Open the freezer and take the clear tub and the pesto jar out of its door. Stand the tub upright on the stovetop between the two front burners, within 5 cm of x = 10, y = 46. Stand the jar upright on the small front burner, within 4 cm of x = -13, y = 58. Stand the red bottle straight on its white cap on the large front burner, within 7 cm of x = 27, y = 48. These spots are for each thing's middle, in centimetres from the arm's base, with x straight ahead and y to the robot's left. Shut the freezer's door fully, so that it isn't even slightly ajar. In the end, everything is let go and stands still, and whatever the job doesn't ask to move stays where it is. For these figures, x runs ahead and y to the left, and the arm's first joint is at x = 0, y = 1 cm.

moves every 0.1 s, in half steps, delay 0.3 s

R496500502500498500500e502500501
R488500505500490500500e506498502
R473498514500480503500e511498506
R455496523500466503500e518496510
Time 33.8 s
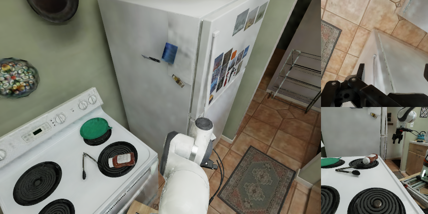C544 R540718374499599514403496525088e503614258

R439494533502454504500e524494515
R421492541502442507500e532492521
R406490547502434510500e535490529
R395488548502424510500e539488535
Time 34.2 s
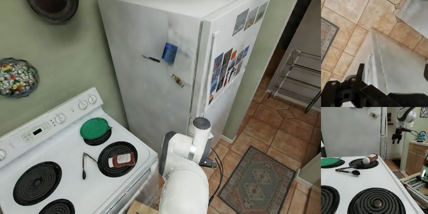C544 R536718375498599514401496515088e504613258

R384488546502418510500e539488540
R373488543504412511500e540488546
R364486538503408513500e536488551
R359486531504404514500e533490554
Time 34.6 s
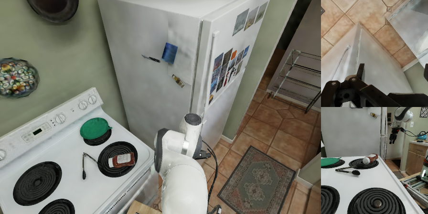C544 R522718381492599514402494482088e508613260

R356486526505402512500e528490557
R353486521507402514500e524492559
R352486512507402514500e518492559
R354486506508404515500e514494558
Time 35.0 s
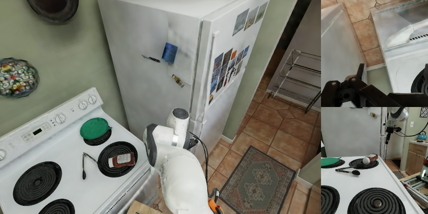C544 R504717385483598512417492444088e512611265

R359486500508408515500e508494556
R367486494508414515500e505496554
R377486491508422515500e500496550
R388486488507428514500e497498544
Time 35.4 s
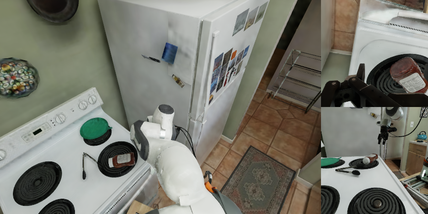C544 R479716386473596505460493409088e515610272

R404486488507438514500e495498540
R419488487505446512500e495498535
R438488490504458511500e495500527
R458490494501470508500e496500520
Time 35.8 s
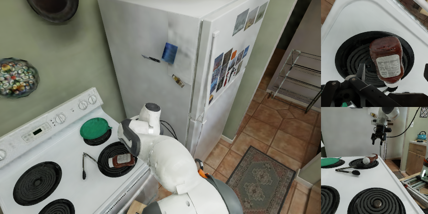C544 R460715384468595498498497400088e515610278

R477490499499482507500e498500514
R487490503498490506500
R493490505498494506500
R495490503498496506500
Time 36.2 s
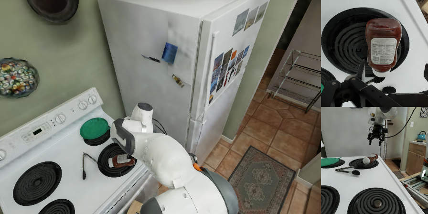C544 R451714382466594494518500402088e515610281

R493490502498496506500
R493490502
R494492501
R496494502
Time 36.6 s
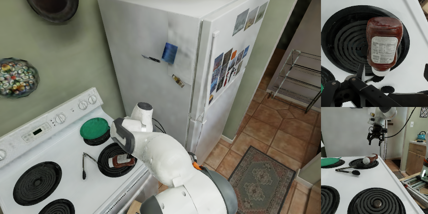C544 R451714382465593493520501402088e515610282

hold
hold
hold
hold
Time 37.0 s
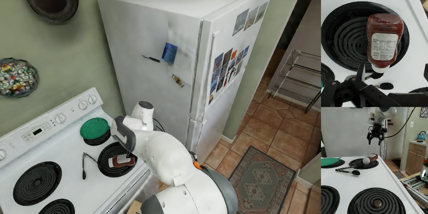C544 R450713382463593492521500402088e515610283

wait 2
R489526501501504498500
R475554502
R468568504501506498500
R461588506503508497500
R461594506503508497500
R468586504505508497500
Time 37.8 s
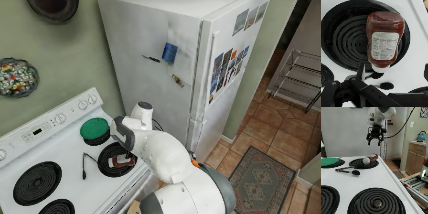C544 R448715382463592491521499402088e513610285

R476578504505506497500
R486568501505504497500
R492558501506502499500
R497542500506502499500
